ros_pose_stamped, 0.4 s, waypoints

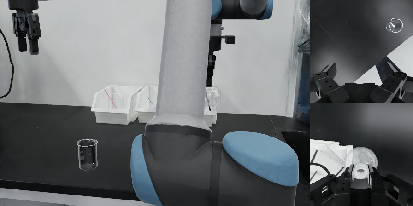R 672 -197 185, -1 0 -100, -100 -6 1, 23. L 340 285 316, 2 0 -100, -67 -74 -1, 85. Camera -535 -212 411, 95 16 -25, 17 -99 0
right_pose: {position: {x: 0.6718, y: -0.1970, z: 0.1849}, orientation: {x: 0.728, y: -0.686, z: -0.003, w: 0.004}}
right_gripper: {position: 0.0230}
left_pose: {position: {x: 0.3398, y: 0.2851, z: 0.3160}, orientation: {x: -0.933, y: 0.361, z: -0.012, w: 0.003}}
left_gripper: {position: 0.0850}

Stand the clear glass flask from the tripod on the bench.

right_pose: {position: {x: 0.5859, y: -0.2171, z: 0.1032}, orientation: {x: 0.692, y: -0.721, z: 0.001, w: 0.002}}
right_gripper: {position: 0.0003}
left_pose: {position: {x: 0.3397, y: 0.2851, z: 0.3158}, orientation: {x: -0.933, y: 0.361, z: -0.012, w: 0.004}}
